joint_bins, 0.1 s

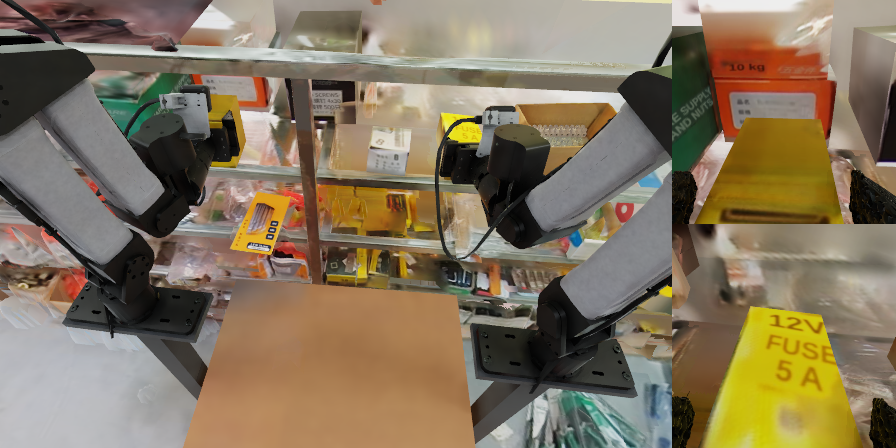R joints 25 86 12 62 17 5, 345 -209 422, 97 11 -21, 11 -99 0, 86. L joints -21 85 3 83 -30 3, 318 274 458, 99 14 -1, 14 -99 -3, 76. Camera -245 -33 851, 65 8 -76, 13 -99 0

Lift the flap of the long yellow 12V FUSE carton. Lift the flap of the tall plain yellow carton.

128 128 128 128 128 128 220 128 127 128 126 128 127 192
